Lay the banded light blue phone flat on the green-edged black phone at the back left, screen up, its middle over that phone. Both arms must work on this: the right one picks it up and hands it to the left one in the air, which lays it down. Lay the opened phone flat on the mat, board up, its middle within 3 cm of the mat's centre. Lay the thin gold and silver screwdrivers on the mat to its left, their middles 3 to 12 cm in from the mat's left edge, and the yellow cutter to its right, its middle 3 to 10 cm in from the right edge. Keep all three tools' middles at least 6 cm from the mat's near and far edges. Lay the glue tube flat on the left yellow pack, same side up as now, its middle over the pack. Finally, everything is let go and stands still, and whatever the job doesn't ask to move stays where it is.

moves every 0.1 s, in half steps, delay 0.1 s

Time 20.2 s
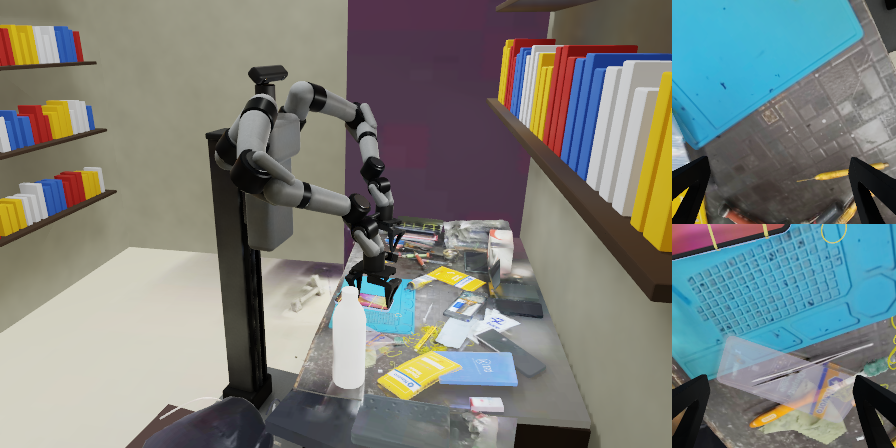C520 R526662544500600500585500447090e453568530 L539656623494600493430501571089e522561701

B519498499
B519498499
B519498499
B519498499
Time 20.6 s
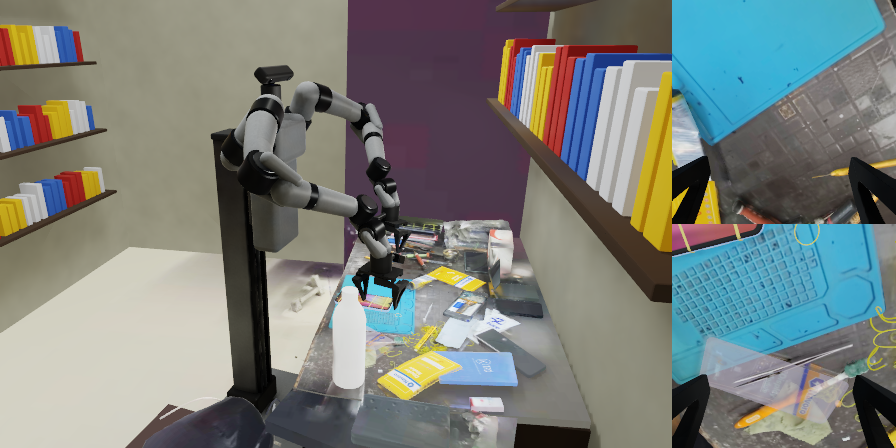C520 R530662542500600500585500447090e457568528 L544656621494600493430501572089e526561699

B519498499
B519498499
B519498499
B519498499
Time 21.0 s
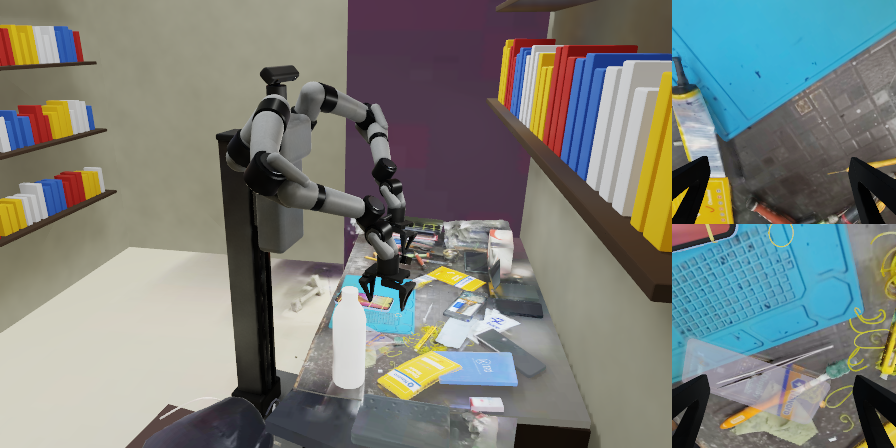C520 R534662540500600500584500446090e462568526 L548656619494600493430501572089e531561697

B519498499
B519498499
B519499499
B519499499
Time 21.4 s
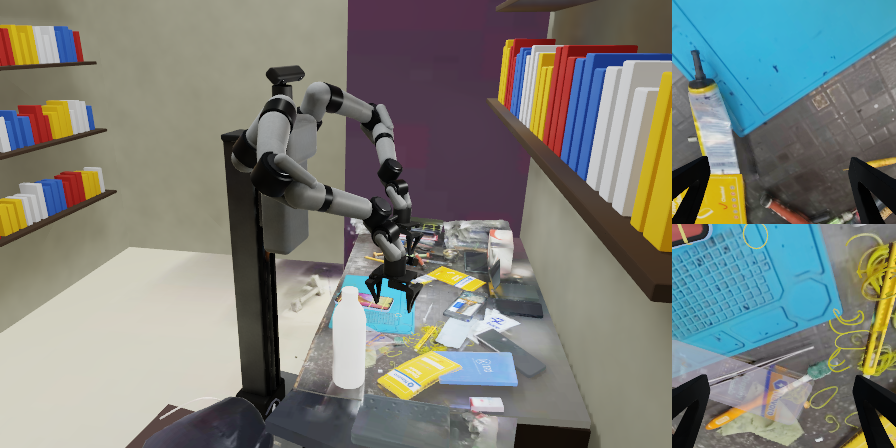C520 R538662538500600500584500446090e466568524 L552656616494600493430501572089e535561694

B519499499
B519498499
B520498499
B520498499
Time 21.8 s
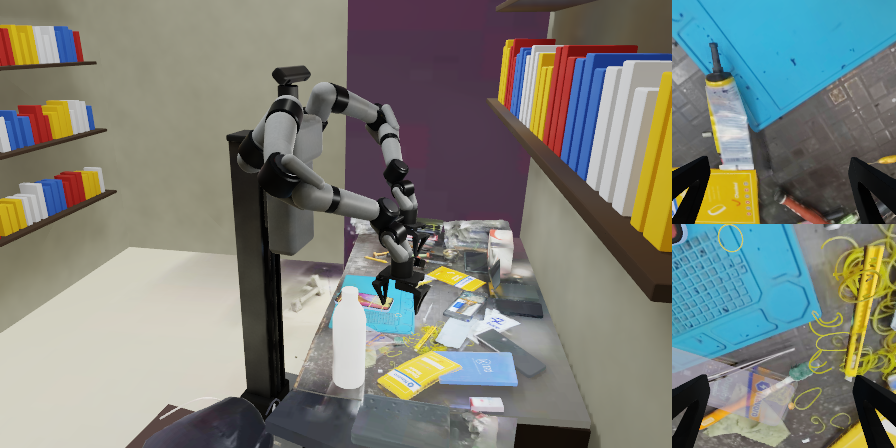C520 R543662535500600500584500446090e470568522 L557656614494600493431501572089e540561692

B520498499
B519498499
B519498499
B519498499
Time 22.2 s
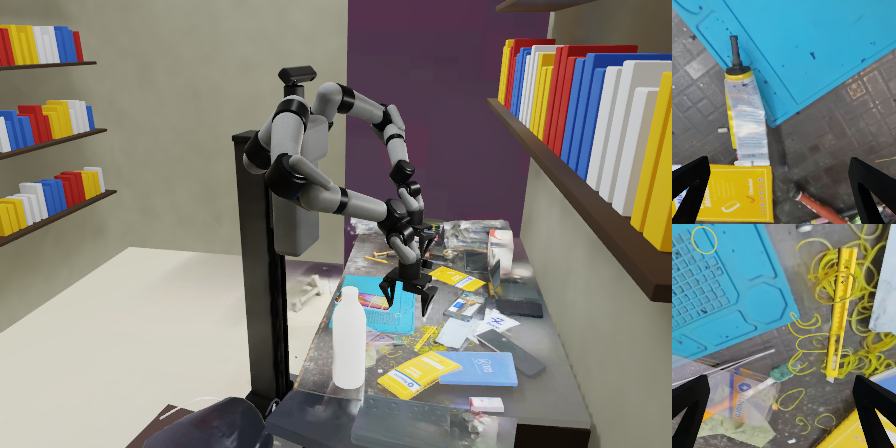C520 R547662533500600500584500446090e474568519 L561656612494600493431501572089e544561690

B519498498
B519498499
B519498499
B514499499
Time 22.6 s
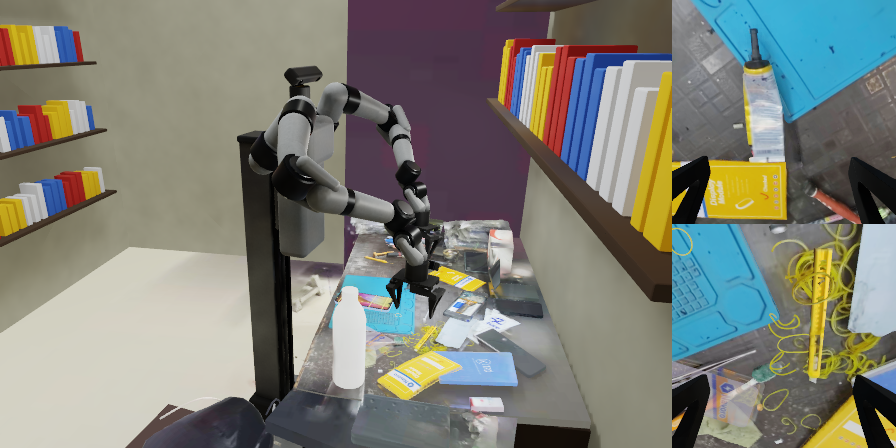C520 R551662531500600500584500446090e478568517 L565656609494600493431501572089e549561688

B509499499
hold
hold
hold
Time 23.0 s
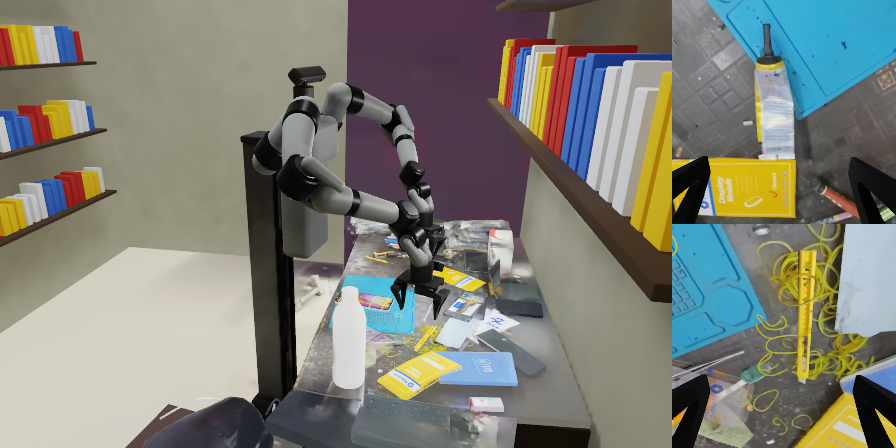C520 R553662530500600500584500446090e481568516 L568656608494600493431501572089e551561686

hold
R502502499501500502460 L504514498500500500487
R506508498501500502460 L506530500500500500487
R513518499500498500460 L507554501500500500493
R517528504502496499478 L501568497
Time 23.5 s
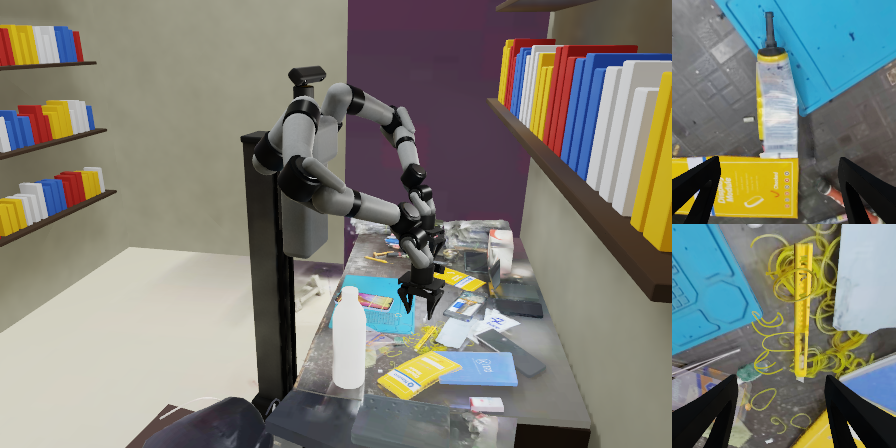C520 R554663528499600499584500445046e481569516 L570660609495600493431501572075e552563685

R509522507503498501494 L498548496
R510526504 L493536494
R520530501 L495534493
R518536501 L494538496
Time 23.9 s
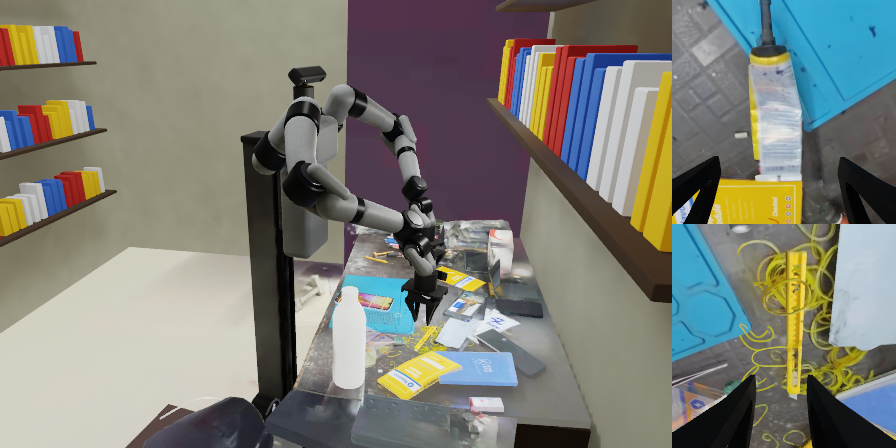C520 R556668528499600499584501446031e484573517 L570669609495600494431501572075e553569683

R510536509503496501500 L492534497
R507524508 L493520494
R506516504 L493516494
R503514503 L494516496
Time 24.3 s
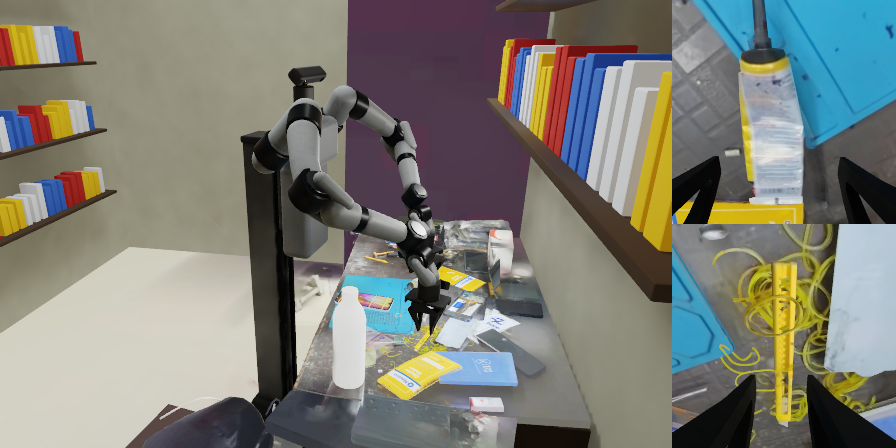C520 R558675528498600500585501447031e486577519 L570675609494600494431501572075e553573682

R502516504 L494516496
R502512504 L494512496
R504510505 L494510496
R505512502 L494512496
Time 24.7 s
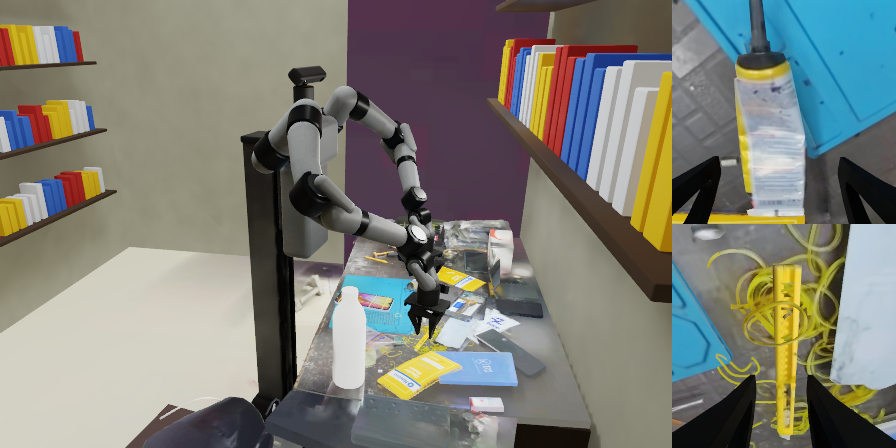C520 R558678528498600500585502447031e487579519 L569677609494600494431501572075e553575681

R503512503 L497512497
R502510504 L497510497
R503506503 L495508498
R505502502 L495504498
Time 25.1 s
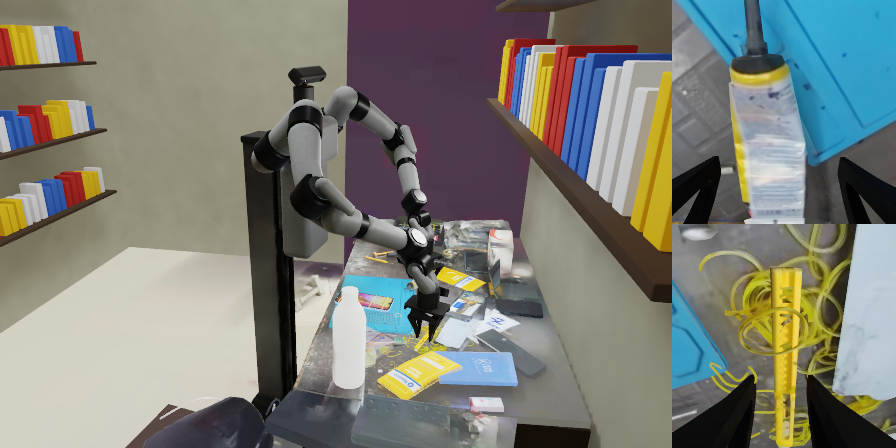C520 R558680528498600500585502447031e487580520 L569679609494600494431500572075e553576681

R503500503 L497502497
R503498503 L497502497
R503498503 L495502498
R503498503 L497502497
R503498503
R503498501
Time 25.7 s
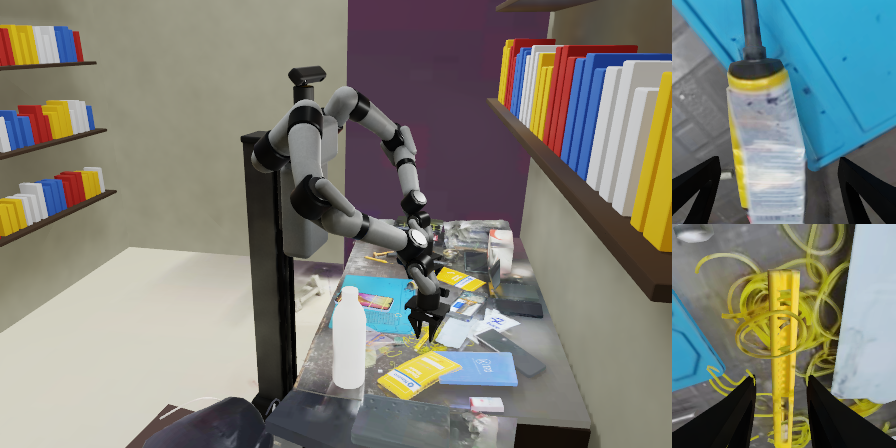C520 R558680528498600500585502447031e487580520 L569680608494600494431501572075e553576680

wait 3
L501496497
L502496495
L504496494
L505494491
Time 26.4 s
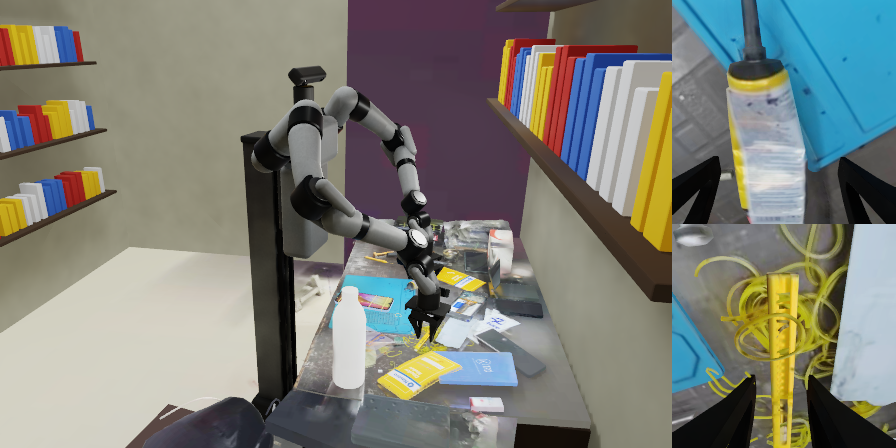C520 R558680528498600500585502447031e488581520 L569680608494600494431500572076e553576680

L505494491
L506494493
L505494491
L506494493
L506494493
L506494493
L506494493
L506494493
L506494493
R500498500500500500469 L506494493497498499460
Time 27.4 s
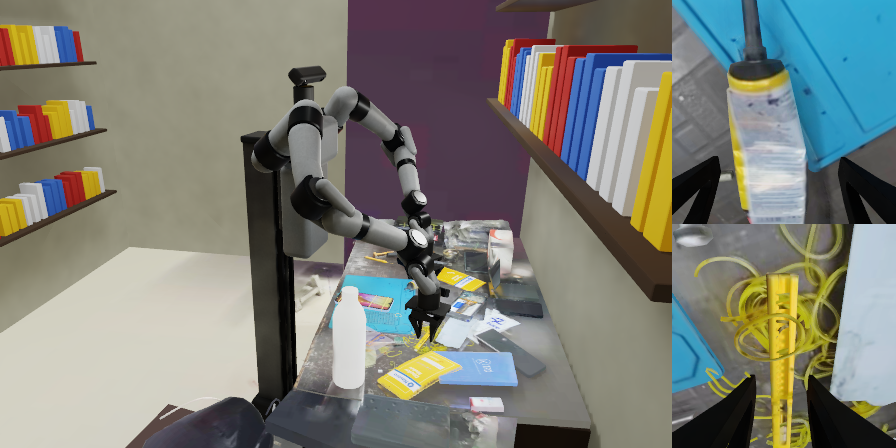C520 R558680528498600500585502447031e488581520 L569680608493600494431500572076e553576680

R501498502500500500469 L506494493498498501460
R501496502500500500484 L507494491497498497460
R500496500500500500490 L511490489495498493460
R500496500500500500489 L511488489496500495460
